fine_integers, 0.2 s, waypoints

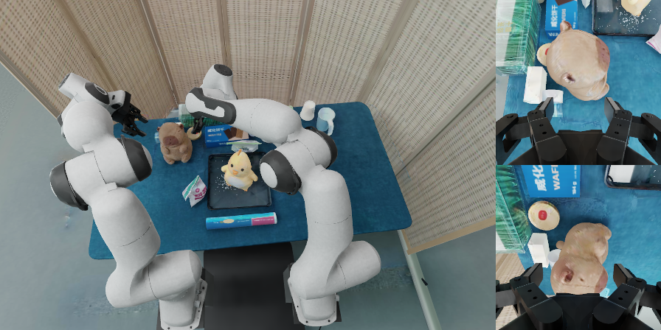R 633 205 201, -2 48 -88, -100 -5 0, 85. L 621 418 209, 2 -50 -87, -100 -4 0, 62. Camera -85 -18 1150, 47 0 -88, -4 -100 -2
63296,20456,20117,-19888,18973,5100,8494,62090,41782,20914,19743,-18903,5211,6165

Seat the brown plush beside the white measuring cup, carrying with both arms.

63608,21255,20676,-19687,18938,5322,8500,62074,41778,20919,19742,-18904,5207,6206
